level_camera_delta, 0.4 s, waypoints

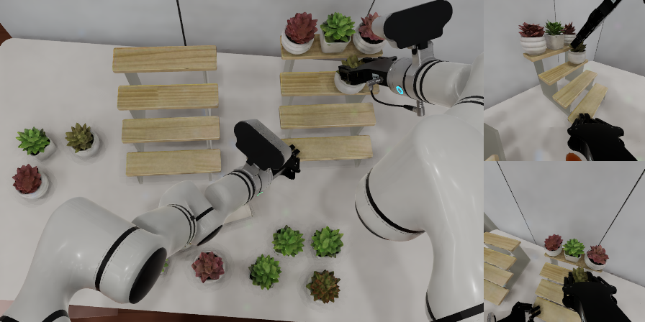R 223 648 415, -23 76 60, 94 1 35, 43. L 119 795 304, 53 64 55, 72 1 -70, 6. Camera 850, 2 94 34, 100 -2 0

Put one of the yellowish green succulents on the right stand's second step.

R504507508500500499457 L497507494498500502501
